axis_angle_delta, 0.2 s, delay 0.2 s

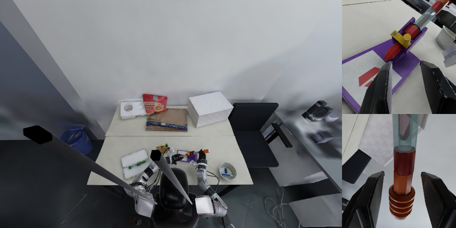R 340 -217 127, 98 -19 -1, 12 58 81, 36. L 327 -62 81, 36 -90 -24, -77 -44 46, 26. Camera -77 16 1019, 66 0 -75, 1 -100 0

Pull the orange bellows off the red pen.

right gripper: 3.6
left position: -0.1 -0.2 0.3; rotation: -0.38 -0.52 -0.76 0.5; gripper: 2.6
